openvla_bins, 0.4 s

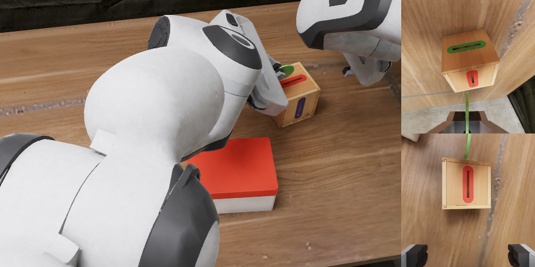R 264 -159 999, -11 38 92, -39 -86 32, 78. L 143 -119 972, 74 9 67, -30 -85 44, 3. Camera 866, 0 -59 -80

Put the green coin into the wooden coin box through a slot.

128 128 128 128 128 128 255 139 124 141 109 120 116 0
